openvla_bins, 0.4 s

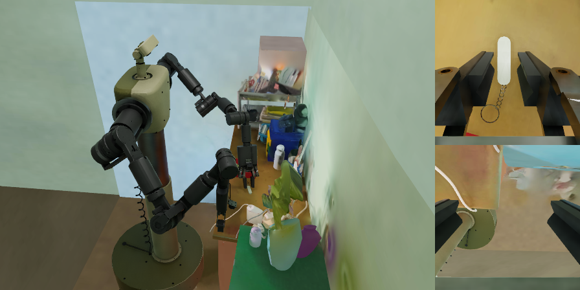R 17 313 1313, -2 81 58, -10 58 -81, 78. L 157 200 1619, 7 98 18, -99 9 -13, 24. Camera 1110, 0 -83 -56

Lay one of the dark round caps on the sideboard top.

128 128 128 128 128 128 255 125 118 121 129 128 129 131
